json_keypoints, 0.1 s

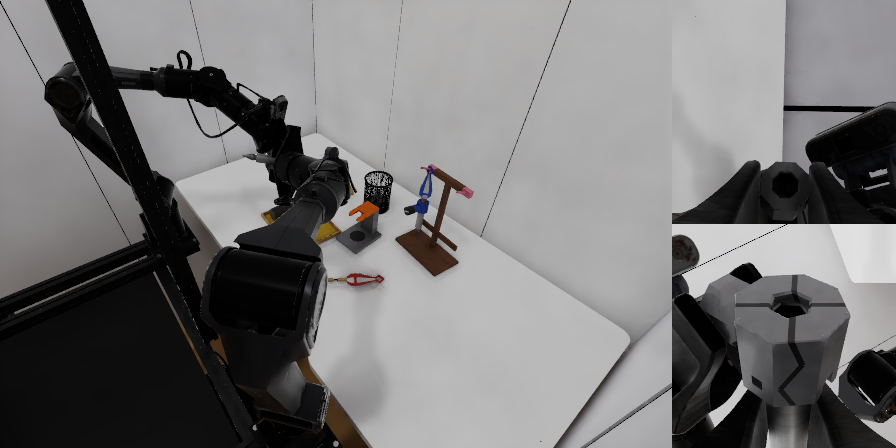R 192 44 322, 7 95 -31, -41 -26 -88, 18. L 239 49 326, 34 -85 -41, 0 -44 90, 20. Camera -83 -512 696, 46 59 -67, 79 -61 0
{"right": {"points": [183.3, -70.1, 359.2, 199.9, 48.4, 338.5, 184.5, 38.9, 305.5]}, "left": {"points": [198.7, 150.9, 375.2, 239.2, 40.7, 343.4, 239.3, 58.2, 307.8]}}

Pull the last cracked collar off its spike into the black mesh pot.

{"right": {"points": [171.3, -67.3, 362.8, 176.3, 50.1, 336.4, 168.3, 44.8, 318.9]}, "left": {"points": [207.6, 151.0, 371.8, 253.1, 47.4, 330.7, 252.9, 56.3, 312.8]}}
